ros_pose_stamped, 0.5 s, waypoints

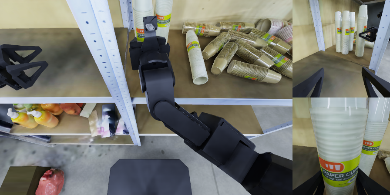R 563 30 153, 98 18 -7, 18 -98 1, 48. L 497 326 144, 57 -82 1, -82 -57 0, 68. Base. Camera 217 23 406, 49 0 -87, 0 -100 0
right_pose: {position: {x: 0.5627, y: 0.0300, z: 0.1531}, orientation: {x: -0.728, y: -0.070, z: -0.679, w: 0.058}}
right_gripper: {position: 0.0477}
left_pose: {position: {x: 0.4968, y: 0.3257, z: 0.1441}, orientation: {x: 0.623, y: -0.327, z: 0.630, w: 0.327}}
left_gripper: {position: 0.0676}
base: {forward: 0.0000, left: 0.0000, turn_left: 0.000}

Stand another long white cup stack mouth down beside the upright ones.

right_pose: {position: {x: 0.5970, y: 0.0336, z: 0.1395}, orientation: {x: -0.728, y: -0.061, z: -0.681, w: 0.049}}
right_gripper: {position: 0.0369}
left_pose: {position: {x: 0.4968, y: 0.3256, z: 0.1438}, orientation: {x: 0.624, y: -0.327, z: 0.630, w: 0.327}}
left_gripper: {position: 0.0682}
